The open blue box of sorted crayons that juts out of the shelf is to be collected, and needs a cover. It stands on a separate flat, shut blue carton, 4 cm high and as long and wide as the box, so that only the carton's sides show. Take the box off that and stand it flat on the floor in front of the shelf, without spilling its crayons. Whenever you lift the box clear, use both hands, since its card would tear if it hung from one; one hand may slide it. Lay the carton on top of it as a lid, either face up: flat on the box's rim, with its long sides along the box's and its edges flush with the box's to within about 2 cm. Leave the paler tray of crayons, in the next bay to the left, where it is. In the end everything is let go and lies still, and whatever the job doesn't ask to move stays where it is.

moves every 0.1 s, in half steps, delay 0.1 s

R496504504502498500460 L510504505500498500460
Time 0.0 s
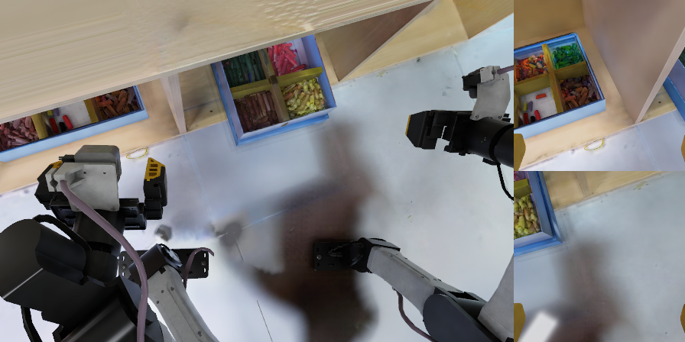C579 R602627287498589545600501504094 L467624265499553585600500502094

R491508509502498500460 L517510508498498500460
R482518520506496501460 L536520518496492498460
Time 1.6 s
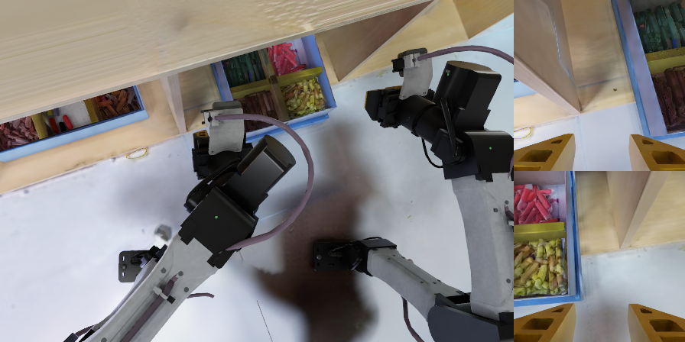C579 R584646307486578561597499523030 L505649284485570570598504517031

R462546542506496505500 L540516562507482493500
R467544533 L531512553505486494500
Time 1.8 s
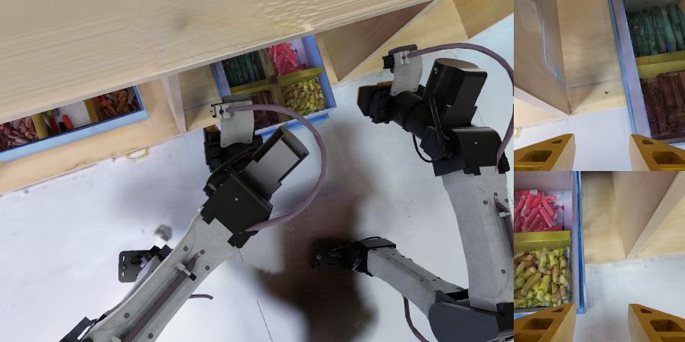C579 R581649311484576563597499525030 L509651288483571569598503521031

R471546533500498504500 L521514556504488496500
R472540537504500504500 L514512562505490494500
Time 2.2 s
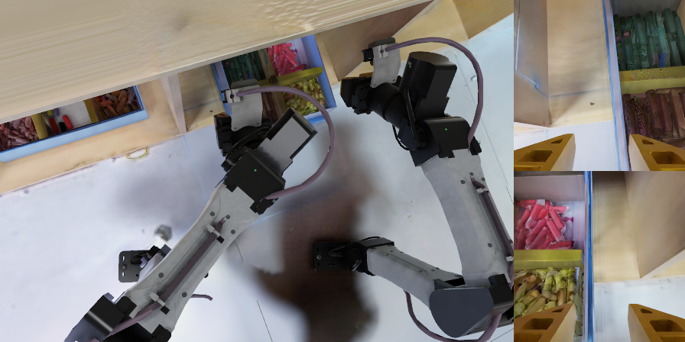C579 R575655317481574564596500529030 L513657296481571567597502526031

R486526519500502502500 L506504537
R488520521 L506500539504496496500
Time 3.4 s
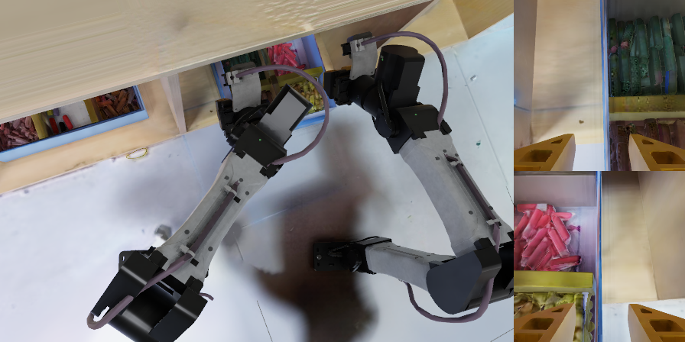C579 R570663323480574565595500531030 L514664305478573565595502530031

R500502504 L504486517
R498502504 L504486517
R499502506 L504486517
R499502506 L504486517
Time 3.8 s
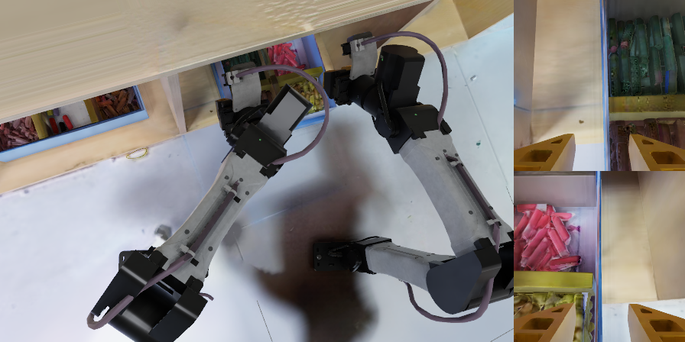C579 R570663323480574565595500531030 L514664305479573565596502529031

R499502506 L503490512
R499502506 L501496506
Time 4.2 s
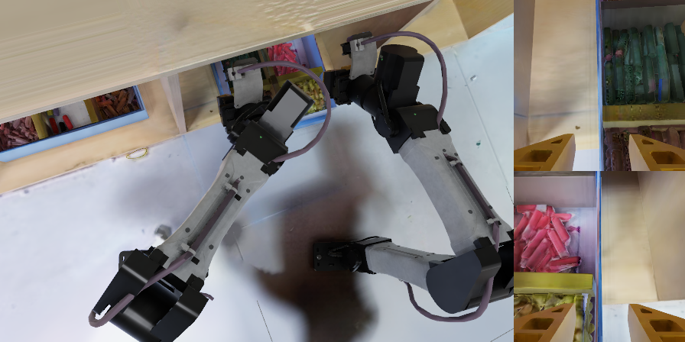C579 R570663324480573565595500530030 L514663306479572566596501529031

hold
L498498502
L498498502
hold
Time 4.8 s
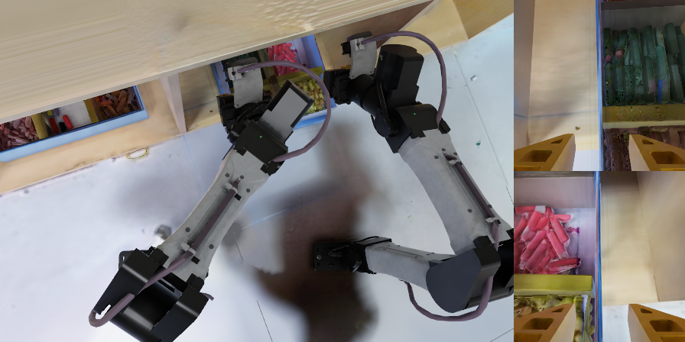C579 R570663324480573565596500530030 L514663307479572566596501529031

hold
hold
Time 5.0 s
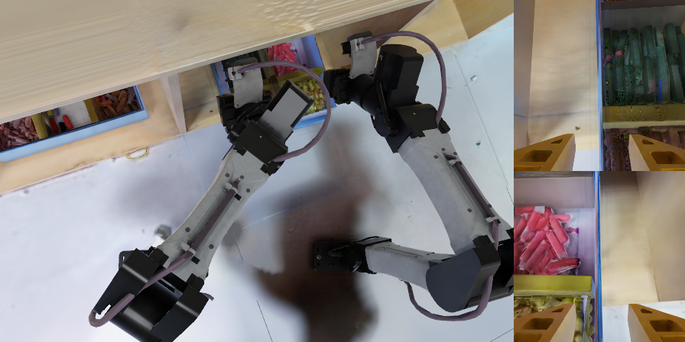C579 R570663324480573565596500529030 L514663307479572566596501529031

R495504512 L495502512
R490508523 L491508525
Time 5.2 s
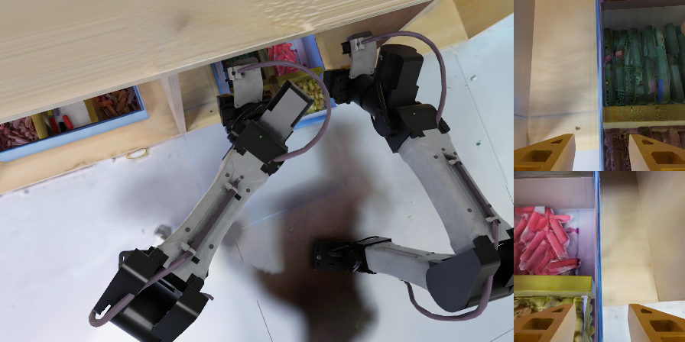C579 R570664324480573565596500529030 L514662307479572567596501529031

R481516546 L485520547
R473510568 L482532561
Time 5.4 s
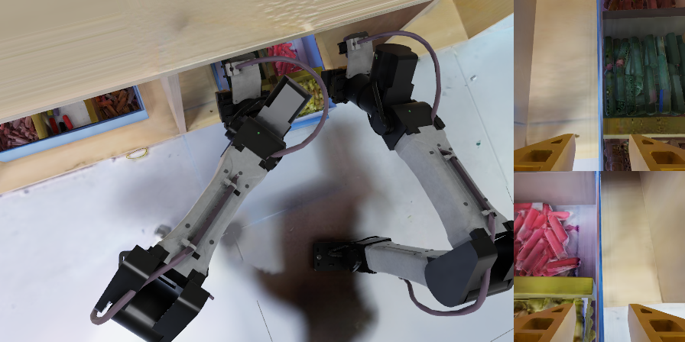C579 R569667325480575563596501529030 L513663310478570568595500530031

R480492558508500501500 L488528541494504499500
R483488555508500503500 L493528533494506501500
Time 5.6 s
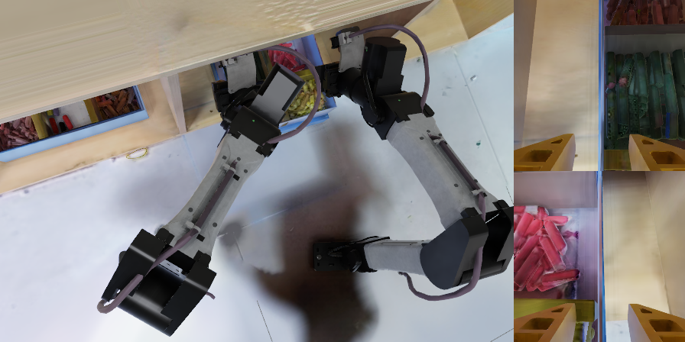C579 R567670330480576562596501530030 L511665315477570567595500532031

R485488555508500503500 L498524536496506500500
R485492547508500501500 L499520530496504498500
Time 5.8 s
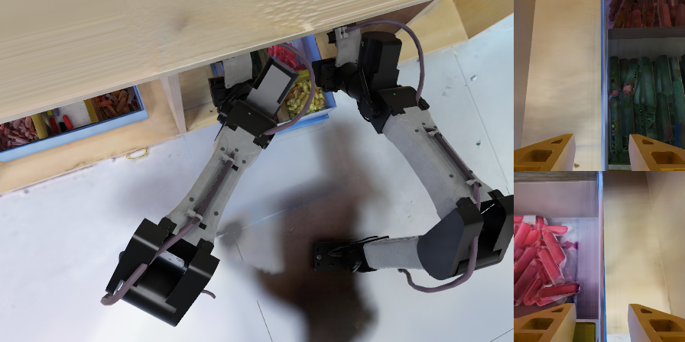C579 R566671333480575563596501529030 L510667318477570567595501531031

R486498539 L496526524494504499500
R488494537506500501500 L500524522496504498500
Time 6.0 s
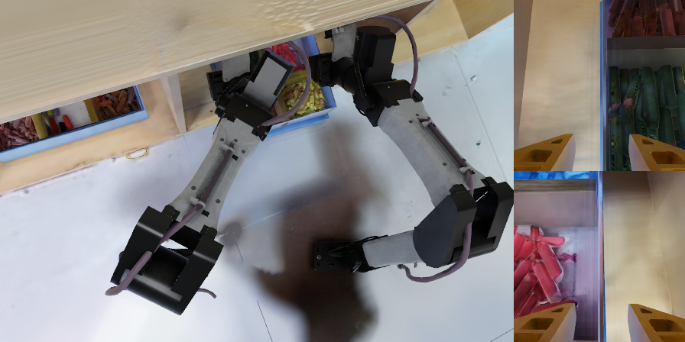C579 R565673336480575563596501530030 L509669321477571567595501532031

R490490535506500503500 L502520518
R493492531 L501522514496504498500
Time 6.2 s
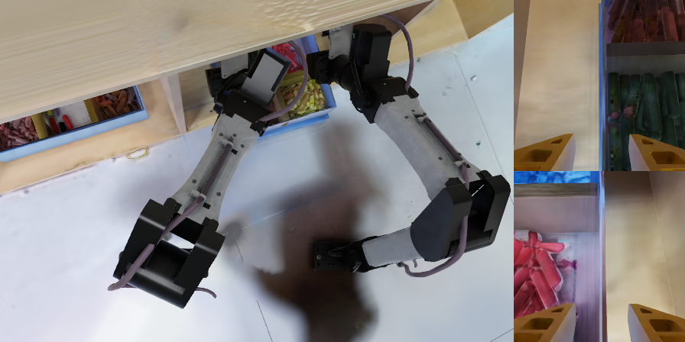C579 R564674338480575563596501530030 L508670323477571567595501531031

R493490529 L503518512
R493492529 L503518512
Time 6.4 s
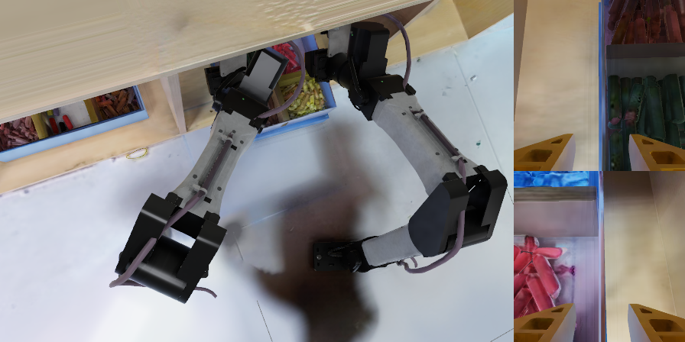C579 R564675340480575564596501529030 L508671325477571567595501531031

R493492527 L503518512
R494492523 L503516508
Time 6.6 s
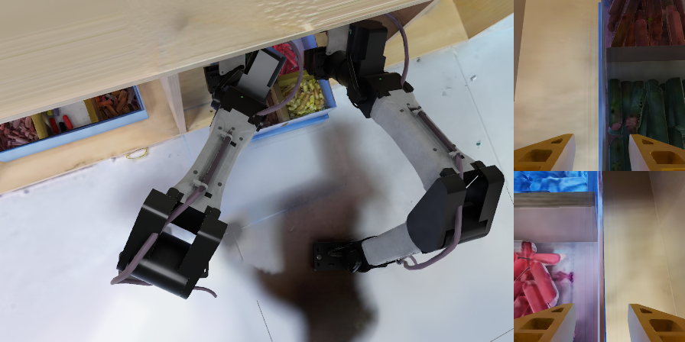C579 R563676341480574564596501529030 L507672326477571567595501531031

R494492523 L503514508
R494494523 L503514510
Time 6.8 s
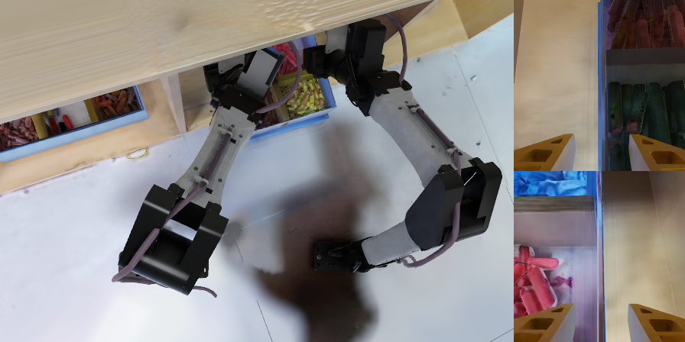C579 R563676342480574564596501529030 L507673327478571566595501531031

R494494521 L503514508
R494490516 L504512504
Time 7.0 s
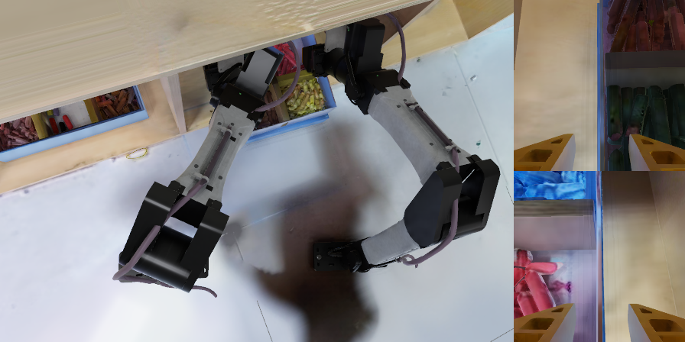C579 R563677343480574564596501529030 L507674328478571567595501531031

R495490512 L506508501
R495488512 L506506499
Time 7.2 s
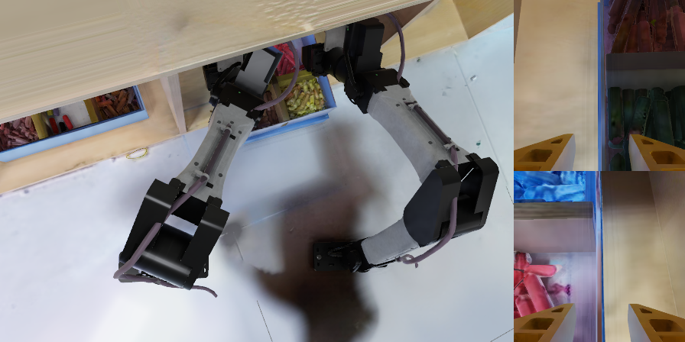C579 R563677344480574564596501529030 L507674328478571566595501531031

R495488512 L506504499
R497488512 L506506499
R497488512 L506506499
R497488512 L506506499
R497488512 L506506499
R495488512 L506506499
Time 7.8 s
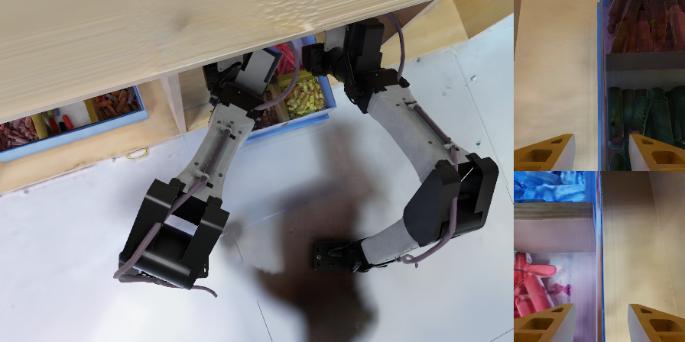C579 R563677344480574564596501529030 L507674328478571566595501531031

R497488510 L506504499
R497488506 L504504498
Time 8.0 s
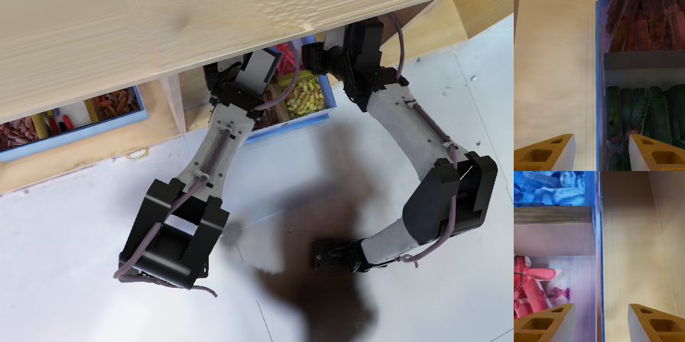C579 R562677344480574564596501529030 L507675328478572566595501530031

R498490504
R498490504
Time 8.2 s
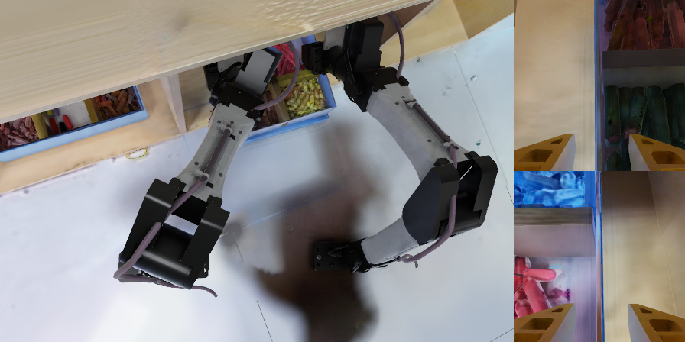C579 R562677345480574565596501529030 L507675328479572566595500530031

R498490504
R498490504
R498490504
R498490504
R500492504
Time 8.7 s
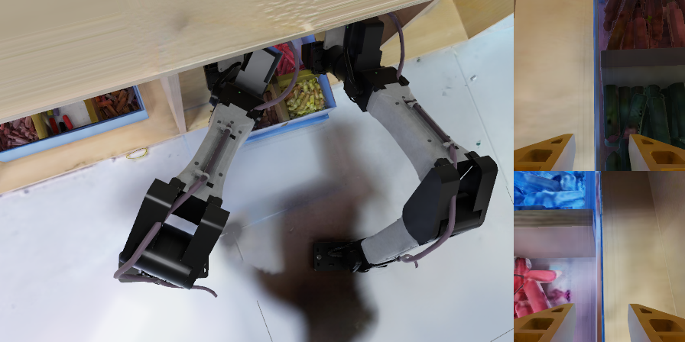C579 R562677345480573565596501529030 L507675328479572566595500530031

R500494502
hold
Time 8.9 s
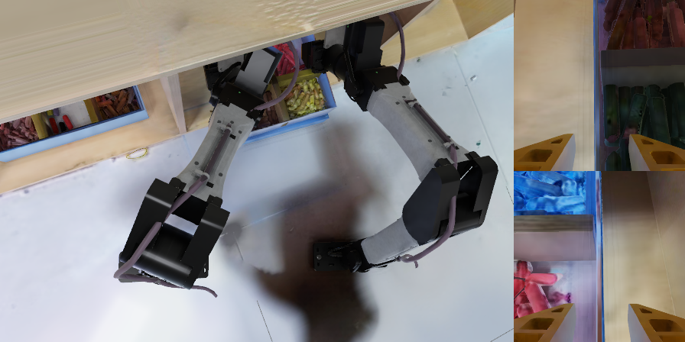C579 R562676345479573565596501529030 L507675328479572566595500530031

hold
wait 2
R500500498500500498469 L500500500500500502469
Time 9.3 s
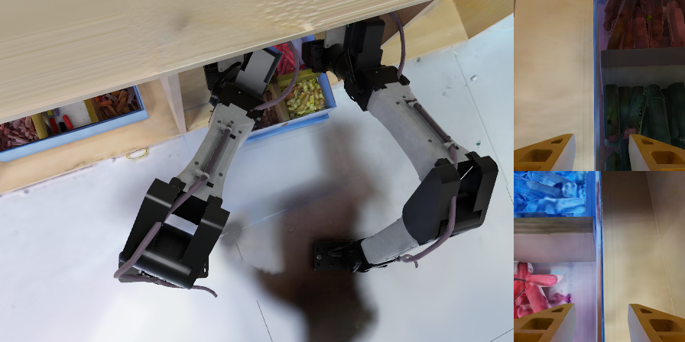C579 R562676345479573565596501529030 L507675328479572566595500530031

R500500498500500498469 L500500500500500502469
R502500498500500498491 L500500500500500500491
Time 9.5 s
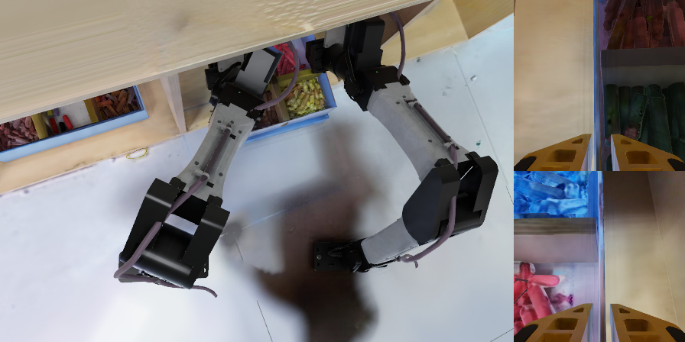C579 R562676345478573565595502530006 L507675328479572566595501530007

R508502501
R506502501
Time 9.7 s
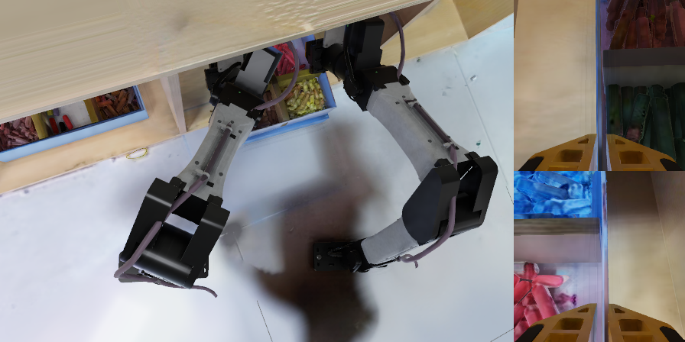C579 R561676345478573565595502530004 L507675328478572566595501530004

R506502499
R506486501504502496496 L504486500504502498497
R506470503506502499496 L504472502506500499497
R506430505514502499496 L502438504514498499497
R503392506522502502496 L501402506520496498497
R509372487528502503496 L503384488524496496497
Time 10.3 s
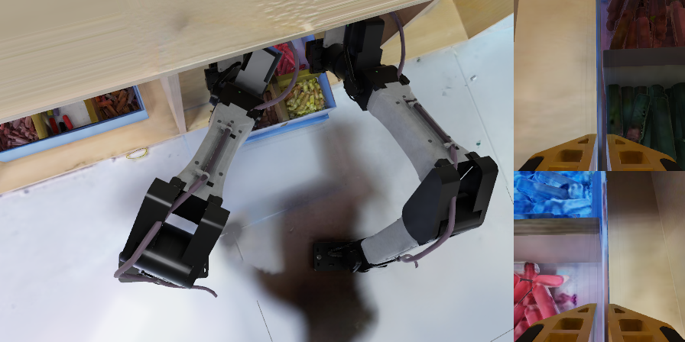C579 R561675345478573564595503530004 L507675328478572565595502530004

R515354469532504503496 L509368473531496495497
R515358475534502503496 L508372477533496495497
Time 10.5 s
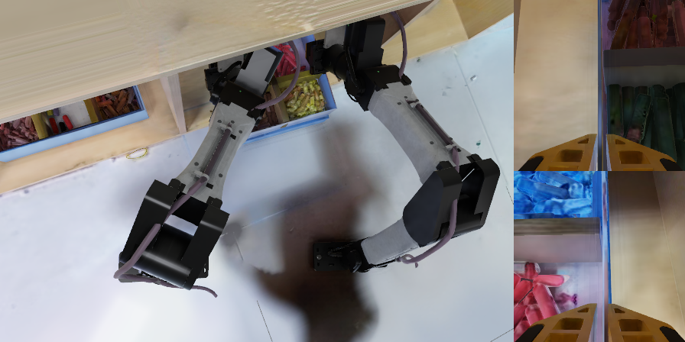C579 R561675343478574563596504529004 L507674326478573564595503530004

R518362464536504502496 L510378465535496495497
R519378448534504503496 L511388451533496495497
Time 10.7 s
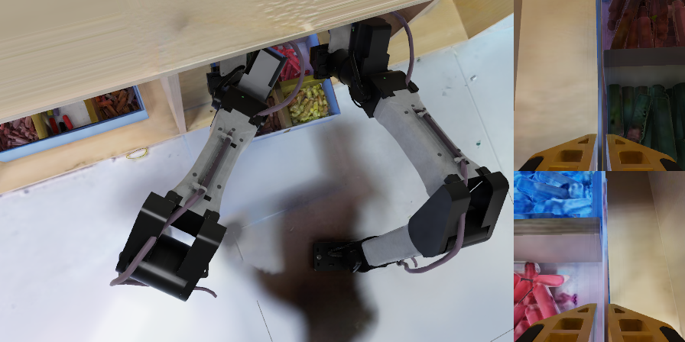C579 R563671340479574564596503528004 L508671323479573565596502529004

R522392436530504503496 L514400439528496497497
R523400432528506503496 L514406439526498497497
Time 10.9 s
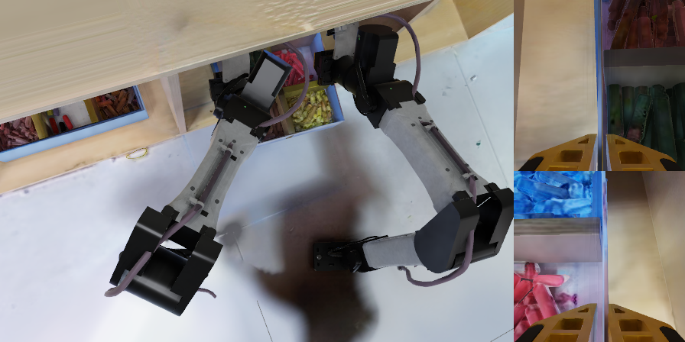C579 R565669334480573565596502527004 L510669319480572566596502528004

R525404432528506503496 L516408441529498495497
R527408428528508503496 L518412437529500495497
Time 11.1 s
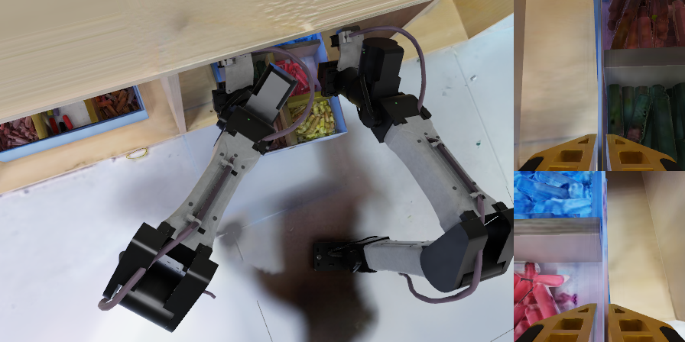C579 R567668328481573565597503525004 L511668313481572566596502526004

R519412454528506503496 L510416459529498495497
R519418454528506503496 L510420461527498495497
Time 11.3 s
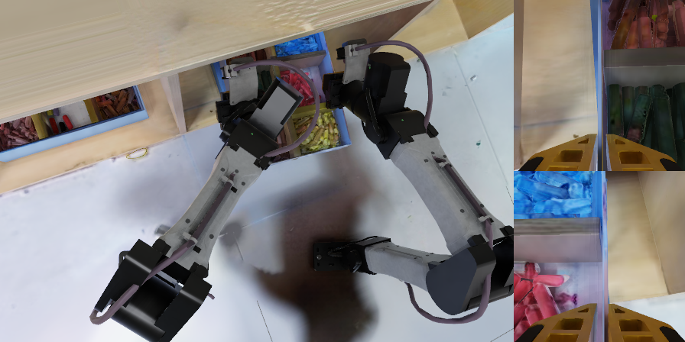C579 R569667321483573566597502523004 L514667308482572567597501524004

R521424446528508503496 L512424457526500497497
R527428430526510505497 L518428443526502497497
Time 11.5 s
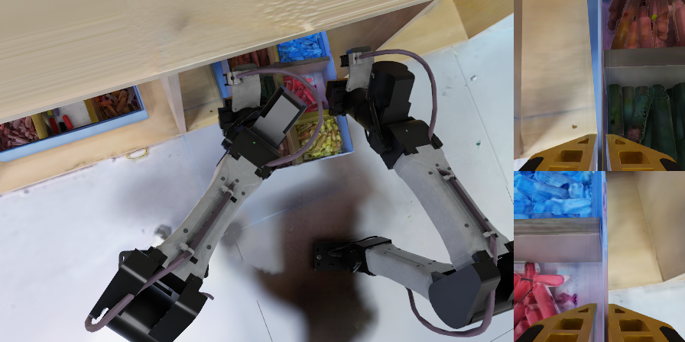C579 R570666317484573567598502522004 L515667305483572567597501523004

R521426450526508503496 L512428459527498495497
R521428452526508503496 L514428461527498495497
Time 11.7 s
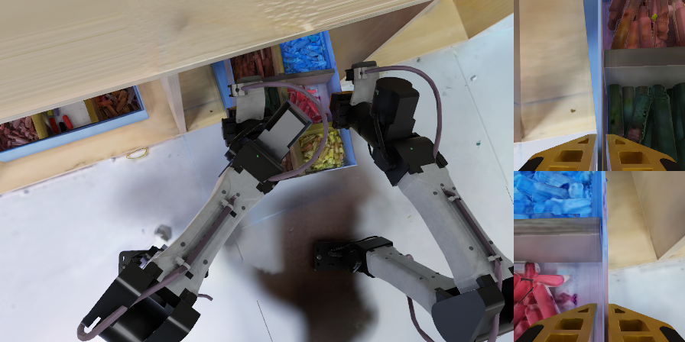C579 R573666310486573567598502519004 L517666299485572568598501520004

R523434446526508503497 L514432459527500495497
R531438433524510502496 L521436448527502495497
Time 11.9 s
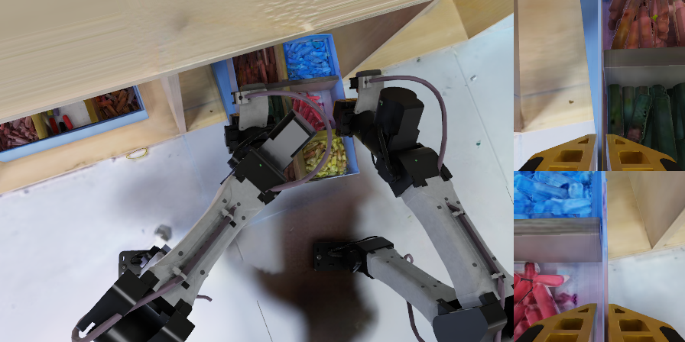C579 R575665306487573567599501517004 L519666296486572568598501519004

R523440452524508502496 L514438463525500494497
R530442463526508503496 L523436474527500495497
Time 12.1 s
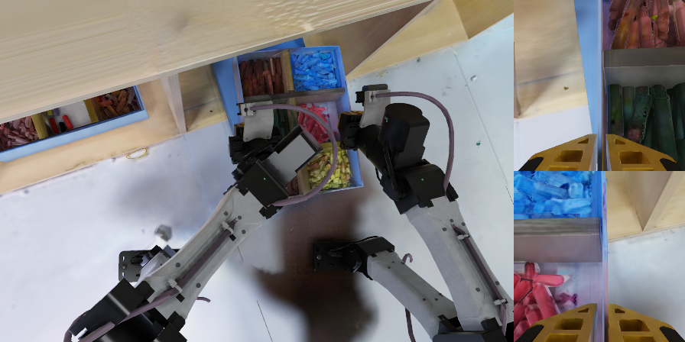C579 R577664299490573568599501514004 L521666291489572568599500516004

R542446462526510503496 L534436479526502497497
R552448457524510502496 L544438478525504494497
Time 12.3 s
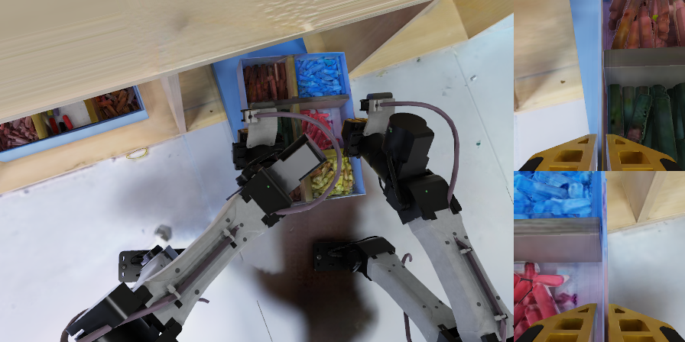C579 R580664295491572568599500512004 L523665288490572569599500514004

R562448466522508500496 L558438488525504494497
R570450481524508500496 L568434503525502494497
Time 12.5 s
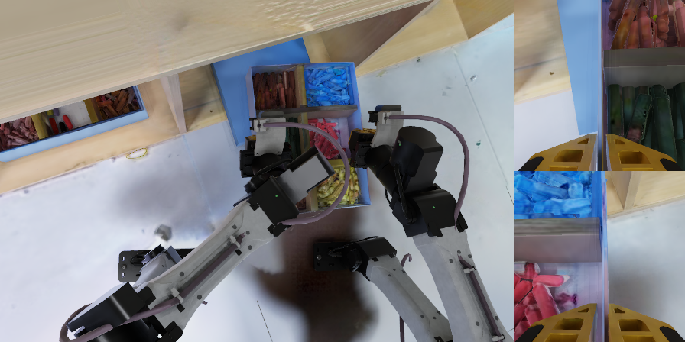C579 R584664290494573569600500509004 L528665285493572569599500510004

R572452487524508500496 L569434511525502494497
R575454495524504498496 L573434515525500494497
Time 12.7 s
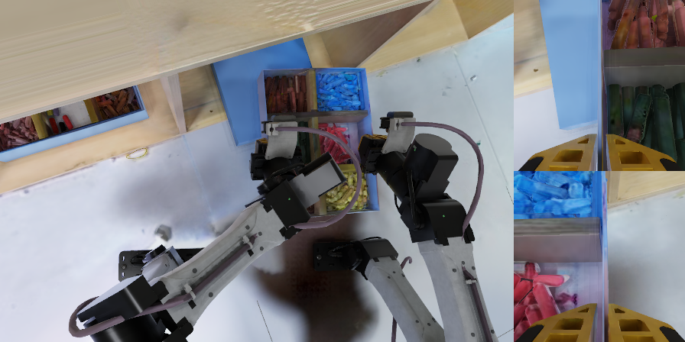C579 R590664287496573569600500506004 L534665284496572570600499507004

R578454502522502498496 L577434518525500494497
R574454505522500496496 L574432519525498492497
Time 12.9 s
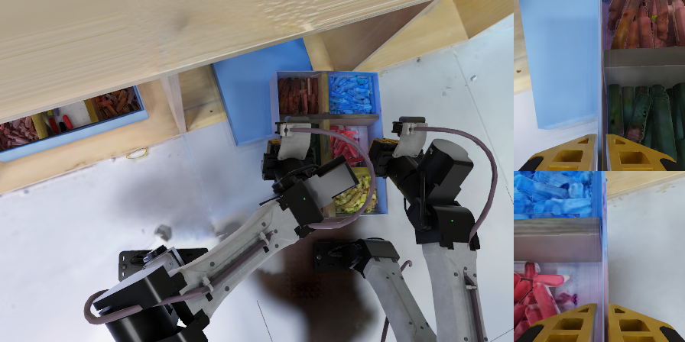C579 R597664286497572569600500503004 L540665284497571570600499504004

R571454509522496496496 L574432519525496492497
R575456513522496496496 L574430521525494492497
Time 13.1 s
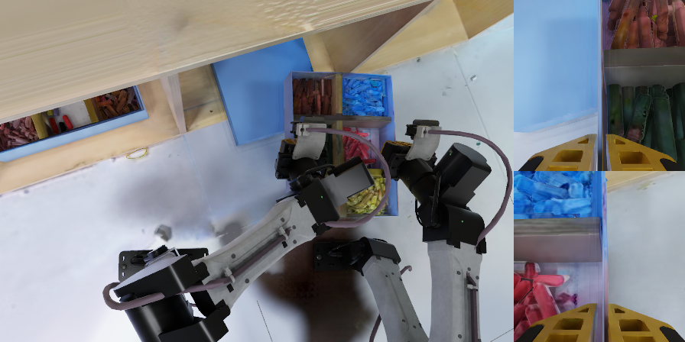C579 R604664285499572569600501501004 L547666284499572570600500502004

R575452517523494494496 L574428521525494490497
R576446522525492492496 L576424524527492489497
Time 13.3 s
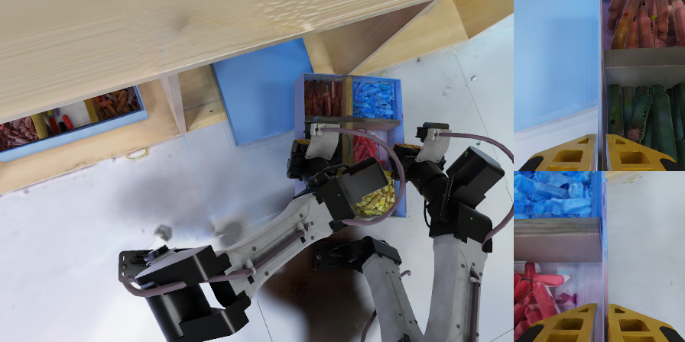C579 R611666284499573568600502499004 L554667284499572569600501500004

R580436526527492491496 L580416526529492487497
R578428528527490489496 L578410528532492485497
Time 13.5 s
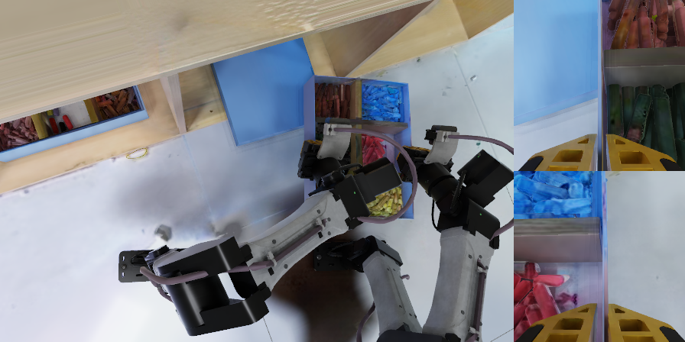C579 R617668283499574567600503497004 L560668284499573568600502499004

R577426530529490487496 L578406528532492483497
R579430530529490489497 L580406528532492485497
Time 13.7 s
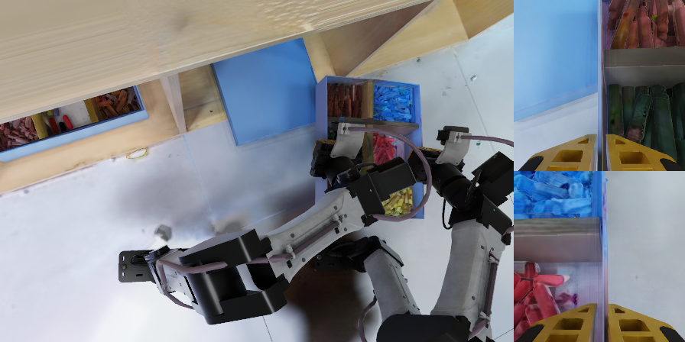C579 R624668283500574567600503496004 L567668285500573568600502497004

R574432527529490489496 L574406525532492485497
R571448529527490487496 L572422525530492483497
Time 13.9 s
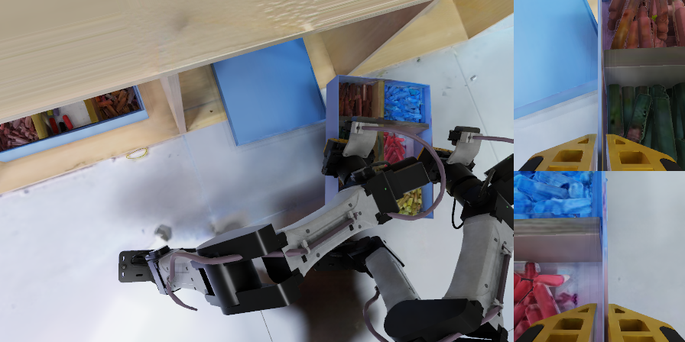C579 R631669283501574567600503495004 L574669286501573568600502496004

R567462529527488487496 L568434523530490483497
R545460529527488489496 L546430521530490485497
